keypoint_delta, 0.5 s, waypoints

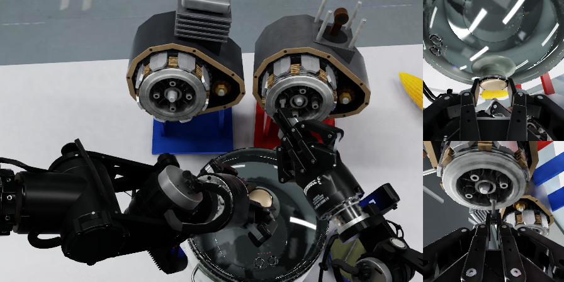R 112 653 382, -45 -3 89, -49 84 -23, 10. L 73 710 268, 48 82 33, -56 0 83, 45. Camera 902, 0 89 46, 100 0 0

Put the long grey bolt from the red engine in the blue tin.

R502494501488517495501501498 L499504500525500463475500537
